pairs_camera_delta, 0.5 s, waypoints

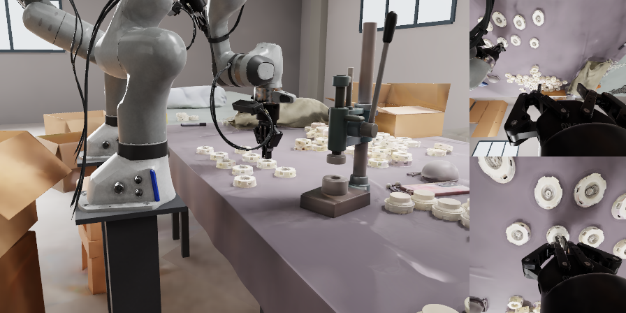R 104 -6 1312, 0 97 23, -50 -20 84, 12. L -78 -442 1519, 48 80 37, -33 -22 92, 88. Camera 335, 0 -97 -23

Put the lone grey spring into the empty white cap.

R: position x=+0 y=+10 z=+3 grip=+24
